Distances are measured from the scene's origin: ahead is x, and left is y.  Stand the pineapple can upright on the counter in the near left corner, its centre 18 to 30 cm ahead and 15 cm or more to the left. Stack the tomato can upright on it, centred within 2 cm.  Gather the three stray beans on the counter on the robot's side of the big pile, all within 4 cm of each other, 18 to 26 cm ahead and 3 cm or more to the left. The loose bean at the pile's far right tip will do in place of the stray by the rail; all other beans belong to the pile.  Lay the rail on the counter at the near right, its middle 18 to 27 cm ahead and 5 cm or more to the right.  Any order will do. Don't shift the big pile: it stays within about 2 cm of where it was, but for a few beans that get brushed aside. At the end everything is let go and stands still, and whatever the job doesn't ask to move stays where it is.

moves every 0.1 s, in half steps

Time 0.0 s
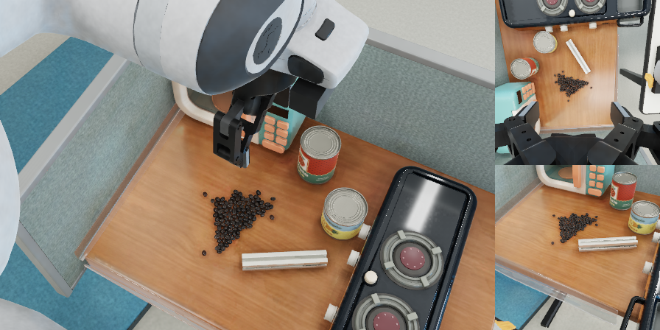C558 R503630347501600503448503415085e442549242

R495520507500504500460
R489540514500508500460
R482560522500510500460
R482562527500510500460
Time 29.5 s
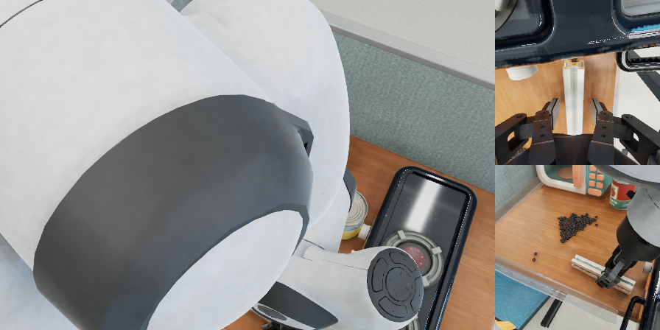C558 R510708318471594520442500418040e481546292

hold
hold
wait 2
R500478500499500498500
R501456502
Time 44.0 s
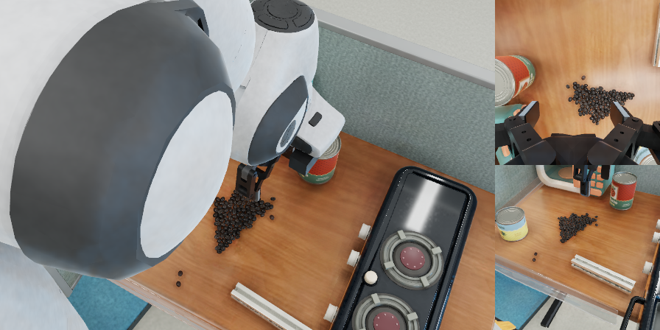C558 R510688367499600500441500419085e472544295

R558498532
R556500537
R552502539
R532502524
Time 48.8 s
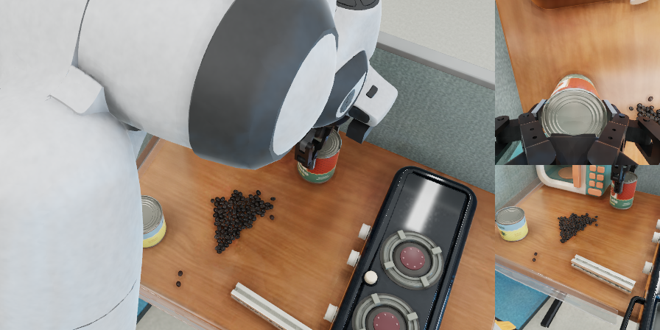C558 R530697385500600500441500419063e484555313

R499458498
R499454498
R498472496
R500492496
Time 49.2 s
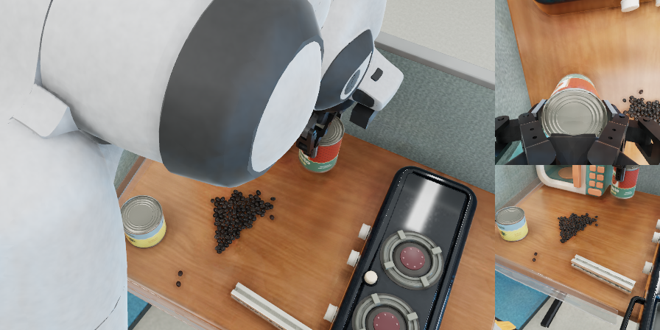C558 R530690385499600500441500419063e482552309

R500506496
R502504499
hold
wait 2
R487494482
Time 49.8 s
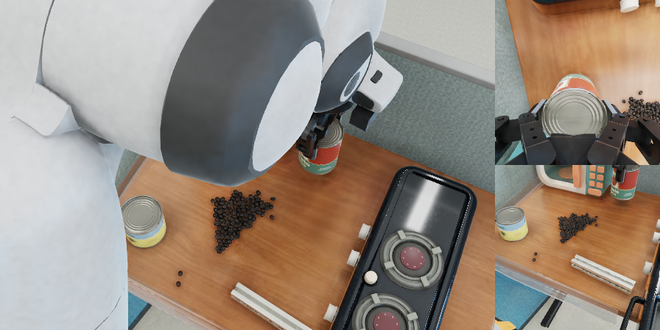C558 R530690385499600500441500419063e482552309

R474488464
R458482449
R452480448
R450484451
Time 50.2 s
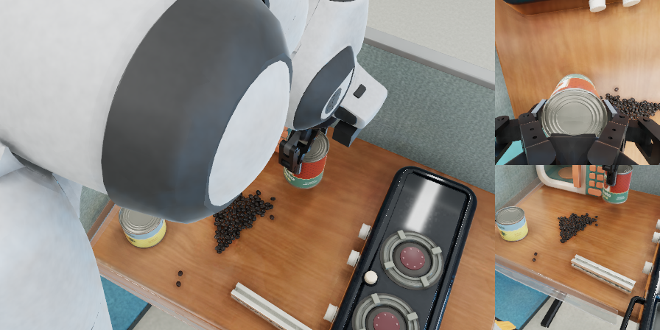C558 R522687375499600500441499419063e477547301

R447484455
R443484461
R440486465
R438488468
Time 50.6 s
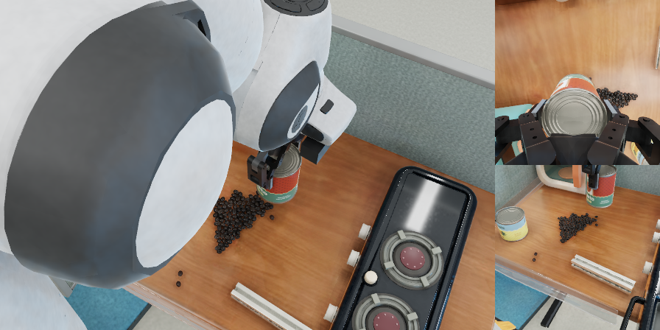C558 R510684368499600500441499419063e470544292

R439490470
R435490476
R432492480
R430492483
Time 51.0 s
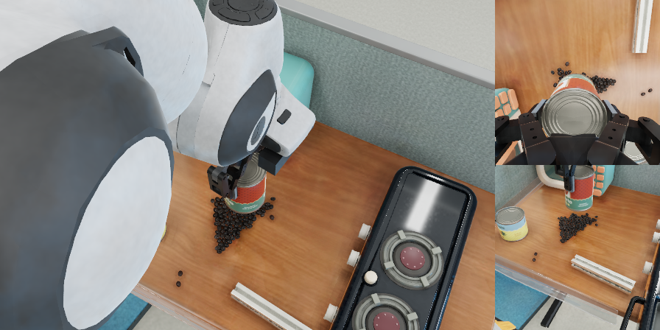C558 R497683363500600500441500419063e464542284

R430494485
R433494486
R431494487
R431494487
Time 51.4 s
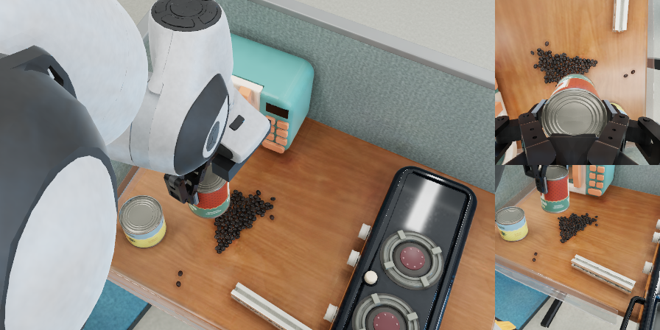C558 R483682361500600500441500419063e460541278

R430494485
R430494485
R433494486
R460496491
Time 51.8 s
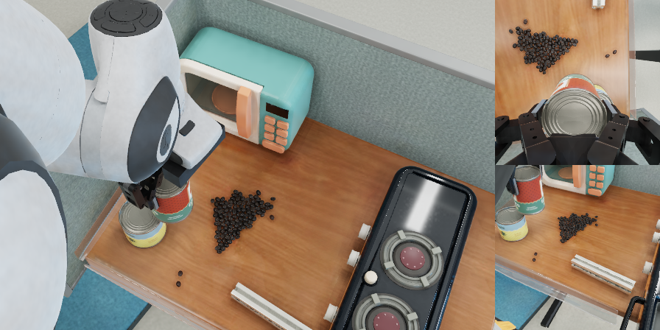C558 R469681358500600500442500419063e456541273

R467498492
R470498493
R458496492
R470496493
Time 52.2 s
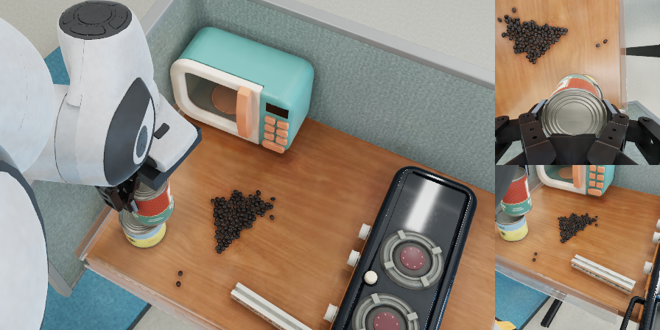C558 R463680357500600500442500419063e455541271

R483504493
R487510495
R485514496
R487514500
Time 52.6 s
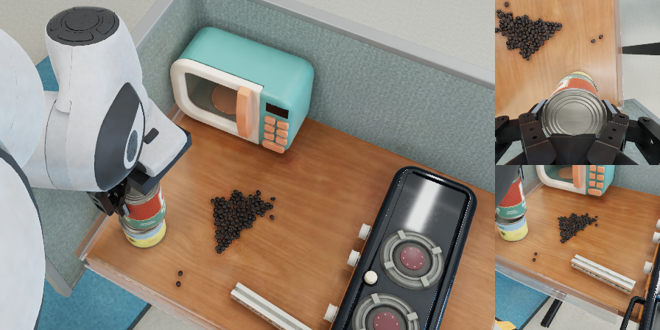C558 R460682357500600500441500419063e454541271

R490512498
R490510498
R489508496
R495506498
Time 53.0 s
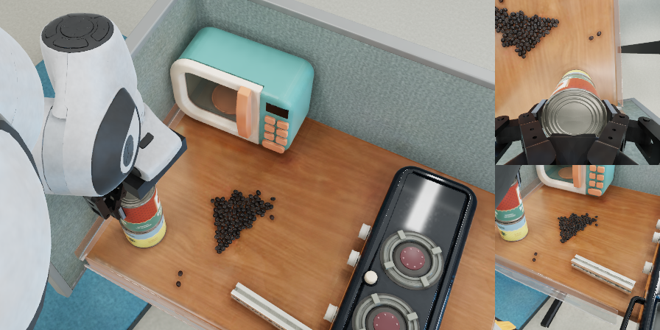C558 R458684356500600500441500419063e454541273

R497504499
R500502500500502500522
R500502500500502500522
R500500500500500500522
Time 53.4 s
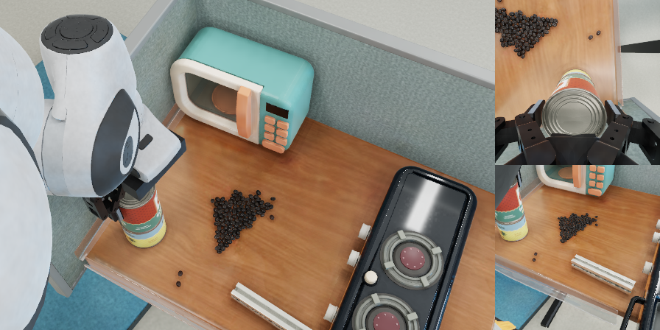C558 R458684356500600500441500419075e454541273

R500500500499500498515
R500500500500500500506
hold
hold
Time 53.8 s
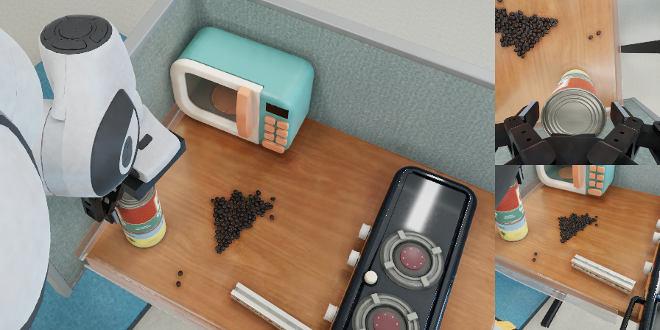C558 R458684356500600500441500419085e454541273

hold
hold
R500476500
R500450500
R513424498500504500460
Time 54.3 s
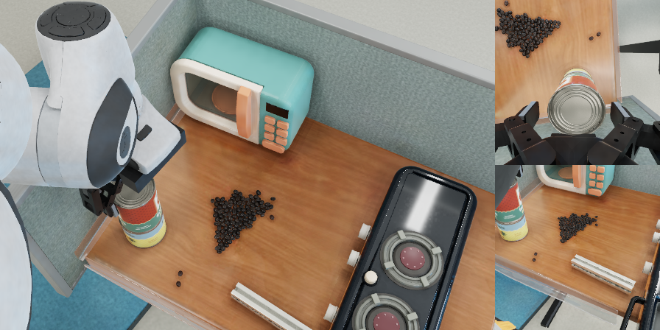C558 R459678357500600501441500420083e453541267

R525420497500506500460
R547446500497506499460
R562466503497504499460
R567496505498506501467
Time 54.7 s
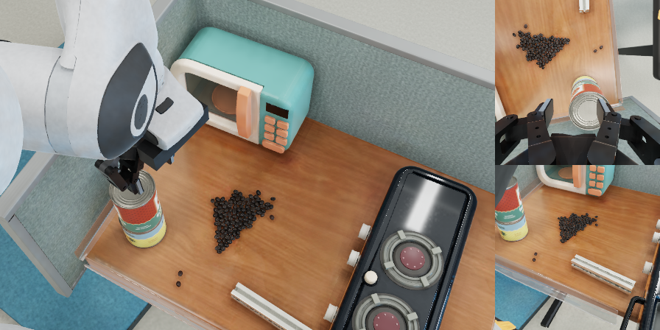C558 R468668357500600500437500422048e452543258

R567510505500506500476
R563530505499504498486
R561538506499504498495
R554544507500506500500
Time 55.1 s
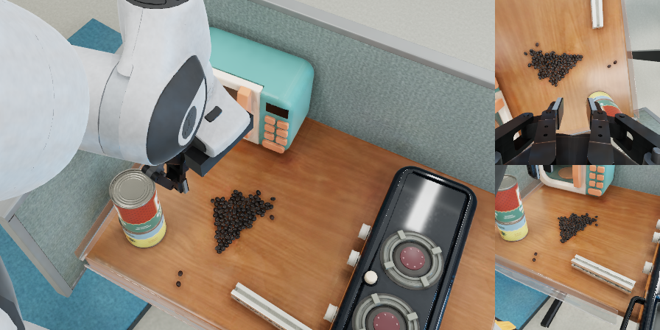C558 R481673358500600499434500425029e455541267

R552544506
R549548505502504499500
R549550505500506500500
R550550507
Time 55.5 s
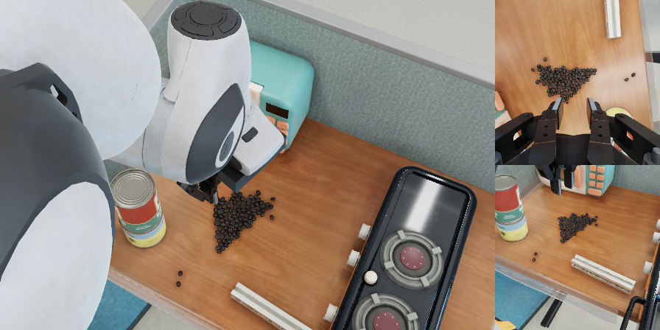C558 R491683358500600500431500428029e461541280

R550548507500504500500
R550548507502506499500
R546550504499506498500
R527530505
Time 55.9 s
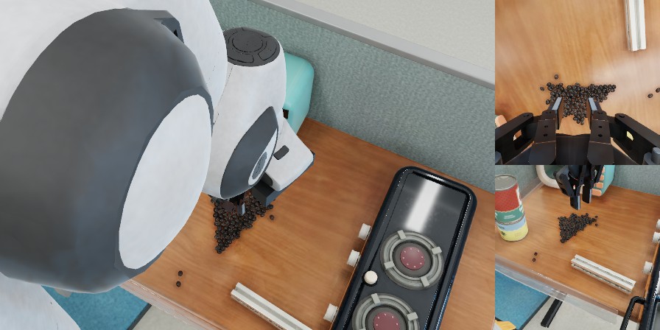C558 R500693359500600499428500430029e469543292

R525524506500502500500
R524520504
R530532501500504500500
R520524504
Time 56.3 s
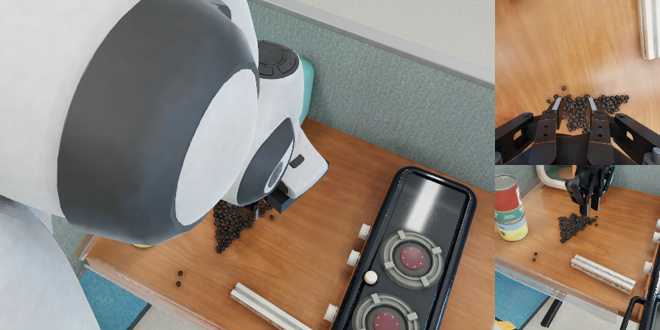C558 R505699360500600499427499432029e474546298

R513512505
R512508501
R515514499
R514516502502502499500
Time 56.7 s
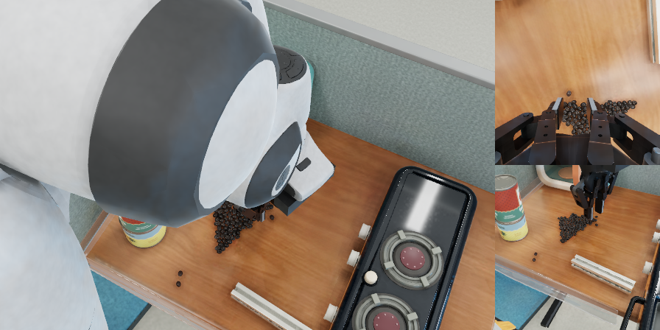C558 R508701360500600500426500432029e476547301

R511512504
R510510502
R510510502
R510508502
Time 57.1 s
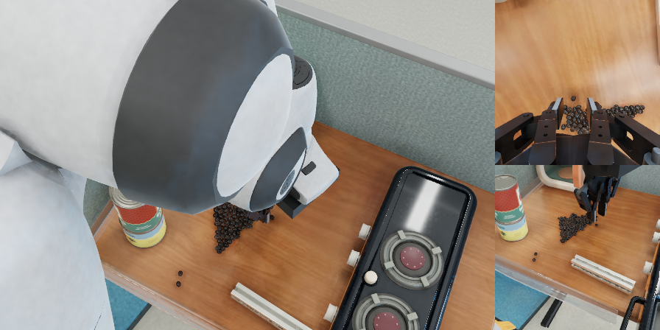C558 R510703360500600500426500433029e478548303

R505504502
hold
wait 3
R500506500500502500491
R500512500500502500491
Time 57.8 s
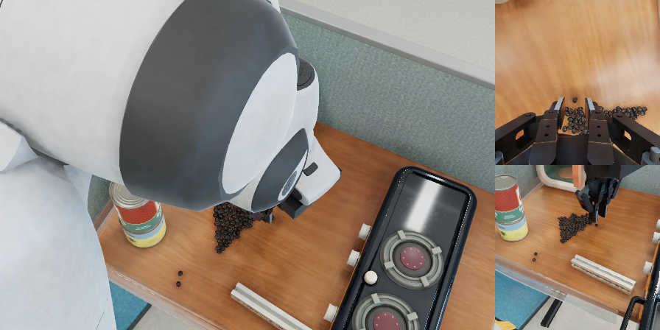C558 R510704360500600500426500433023e479549304

R500512500500500500495
R503512501
R503510501
R503510501
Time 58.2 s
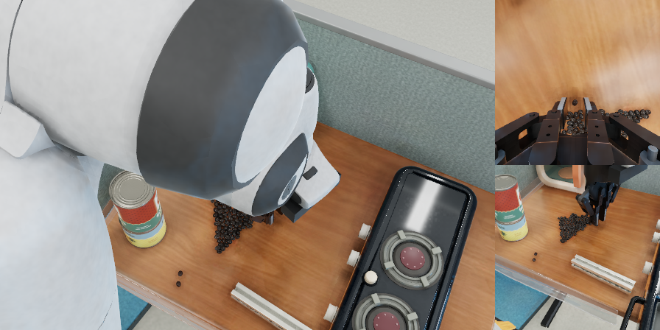C558 R510706360500600500426500433020e480550307

R503512501
R503512501
R502510499
R502506499
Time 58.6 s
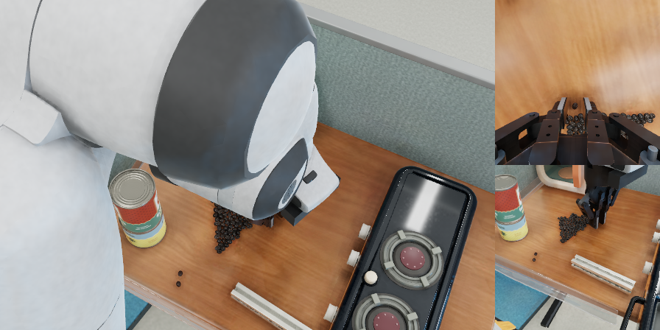C558 R510709360500600500426500433020e481552308

R501504502
R500504500
R500506500
R500504500
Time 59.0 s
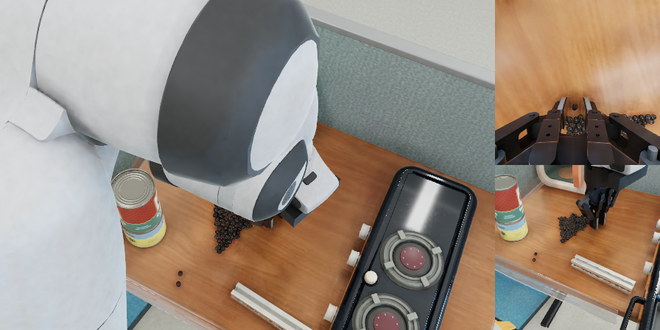C558 R510709360500600500426500433020e482552309

R501504502
R501504502
R501504502
R502504499
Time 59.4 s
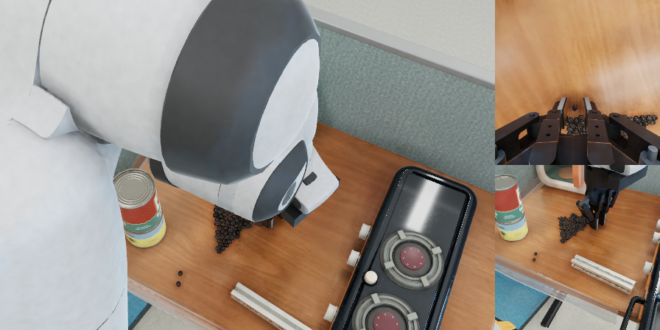C558 R510710360500600500426500433020e482552309

R500506500
R500500500
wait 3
R500500500500500500480
R500500500500500500480
R503500501500500500484
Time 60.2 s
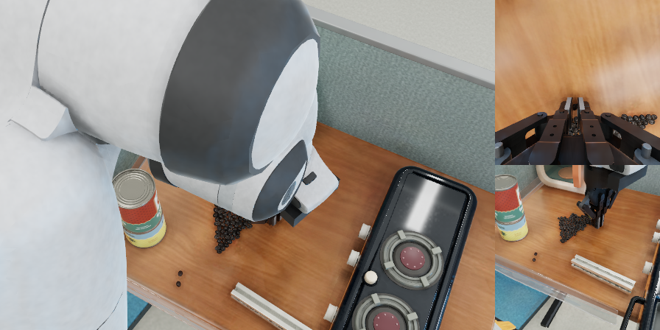C558 R510710360500600500426500433007e482552309

R502502499500500500493
R500502500500500500494
R500502500500500500494
R500494500500500500494
R500488500
R500474500
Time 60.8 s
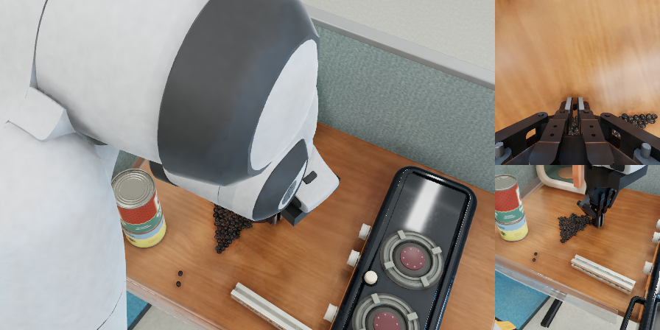C558 R511709361500600500426500433006e481552309

R499462498
R498472496
R496490497
R496502497
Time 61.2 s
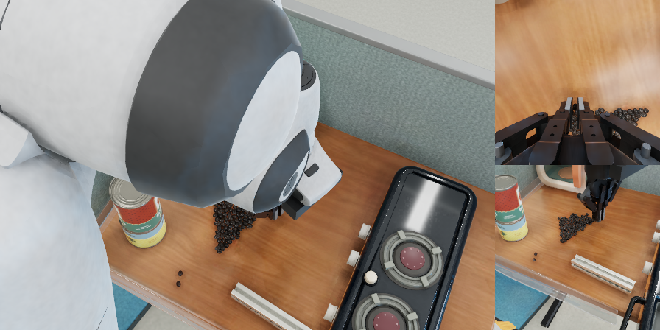C558 R510705360500600500426500433006e479549305

hold
hold
hold
R487498482499496503494
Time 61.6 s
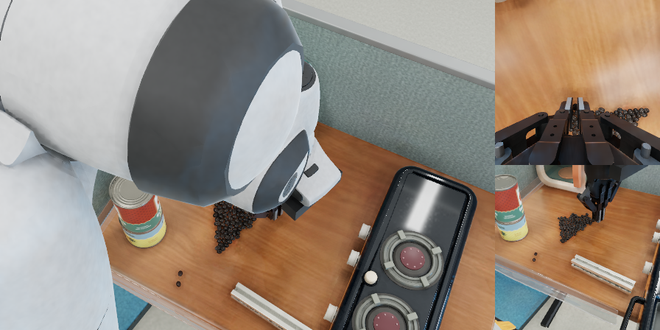C558 R510705360500600500426500432006e479549305

R475498463495494504494
R463498447492492506494
R462496450492490506494
R458496451495490507494
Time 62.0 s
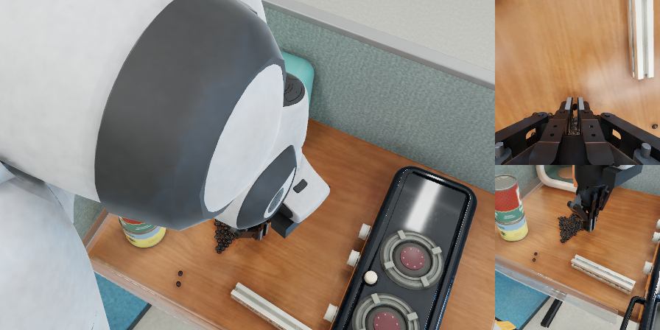C558 R503705350496600495431493428006e476547300

R458496449495492507494
R454496451492492506494
R452496457492490506494
R449498463494490505494
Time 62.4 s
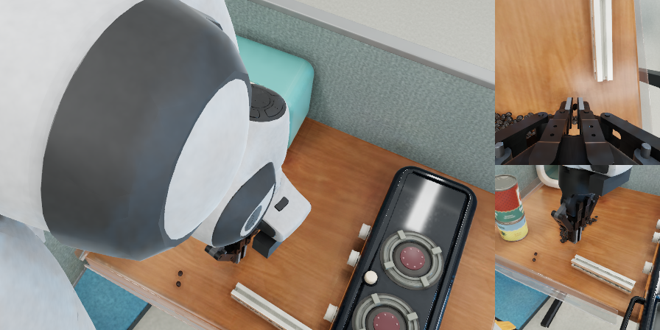C558 R495704342492599490436487424006e473545296

R446498466495492507494
R464498482495494504494
R470496488497496504494
R472498487496496502494
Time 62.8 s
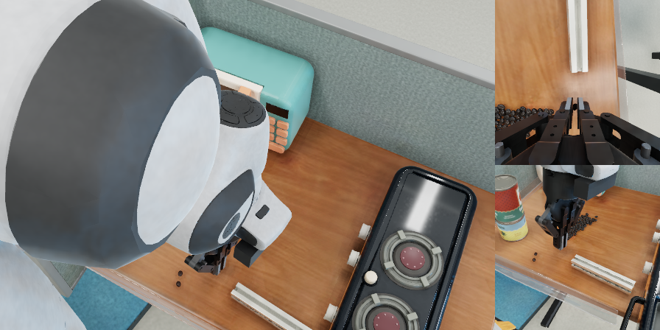C558 R486704336489598486440482422006e469544294

R463500483495494504494
R473498491496496502494
R484504494
R489510496498498501494
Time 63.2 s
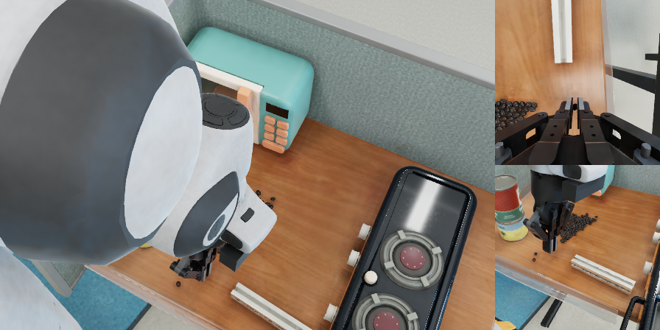C558 R481704334488598483443479421006e467543293

R488514495
R490514498
R490512498
R489512496498498501494
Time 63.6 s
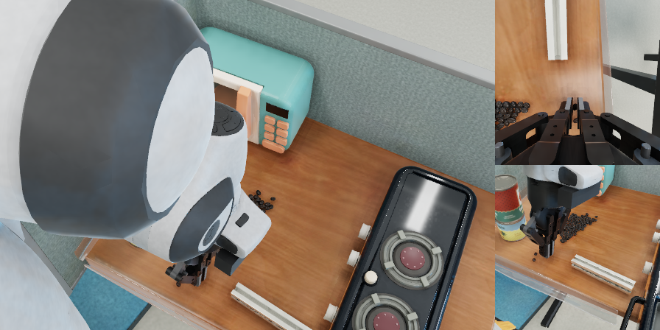C558 R479707333488598483444479420006e468544296

R492510497
R496506502
R499502503
R498502501500500500514
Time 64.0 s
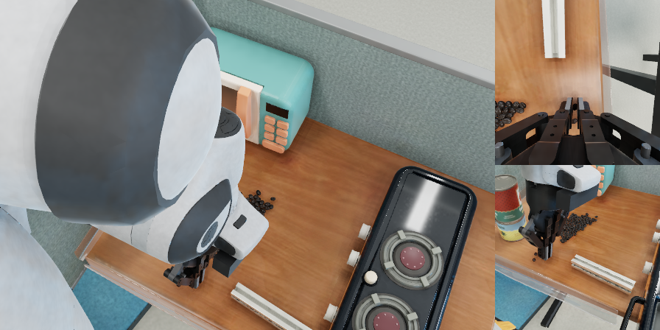C558 R479708333487598482444478420007e469545297

R498502501500500500514
R500502500500500500513
hold
hold
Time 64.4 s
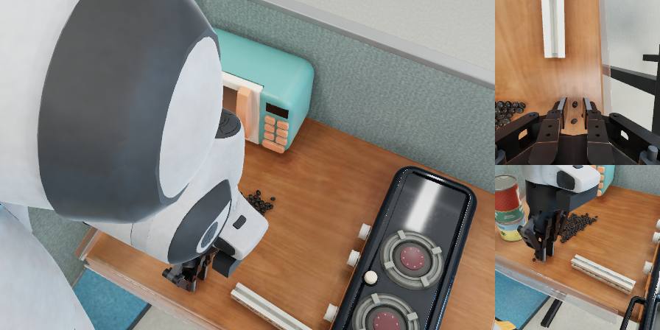C558 R479708333487598482444478420020e469545297

hold
hold
R501478502500500500525
R502456504500500500525
R506426508500500500521
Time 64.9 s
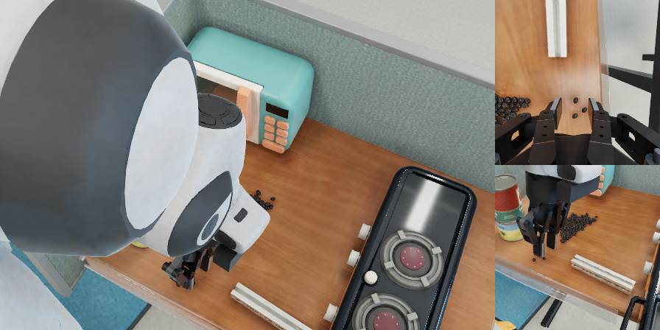C558 R479702334488598482444478420037e466543291

R507414510500500500512
R508430507
R504450505
R502480499
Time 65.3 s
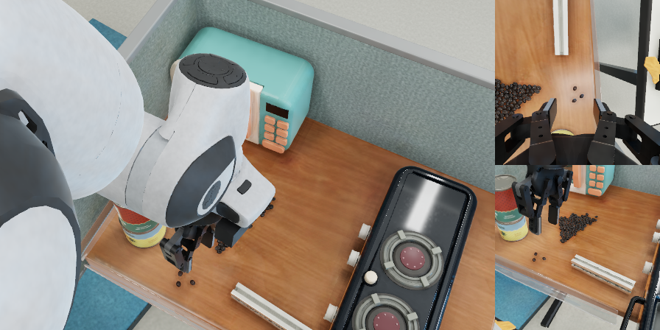C558 R480690336487598483444479420045e457541276

R501494497
hold
hold
hold
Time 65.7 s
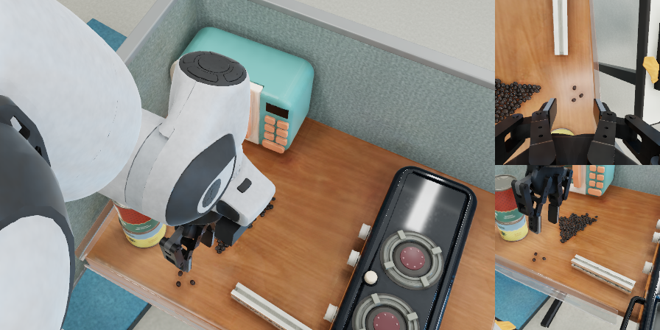C558 R480690336487598483444478420045e457541275

hold
hold
hold
hold
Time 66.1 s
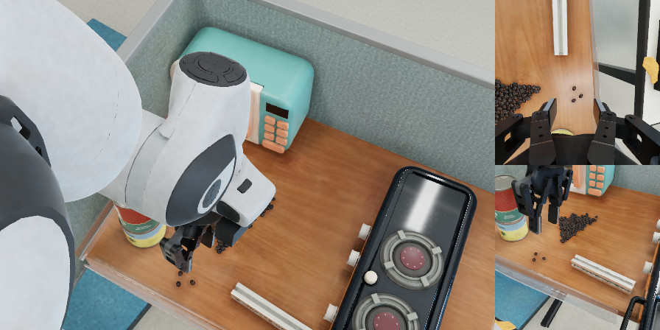C558 R481690336487598482444478420045e457541275

hold
hold
hold
hold
